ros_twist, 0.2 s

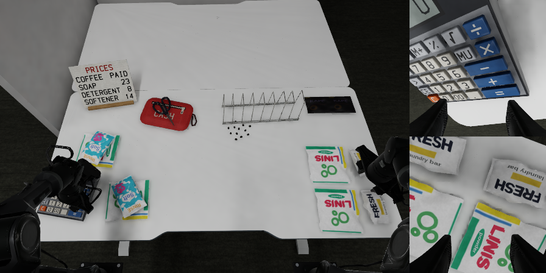R 258 -470 144, 7 -21 -98, -94 -33 0, 51. L 221 425 74, -8 38 -92, -57 -77 -27, 52. Camera 14 -7 861, 48 2 -88, 0 -100 -2

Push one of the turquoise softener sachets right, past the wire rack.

right_twist: {linear: {x: 0.000, y: 0.000, z: 0.000}, angular: {x: 0.00, y: 0.00, z: 0.00}}
right_gripper: {position: 0.052}
left_twist: {linear: {x: -0.001, y: -0.134, z: 0.008}, angular: {x: -0.30, y: 0.20, z: -0.50}}
left_gripper: {position: 0.052}
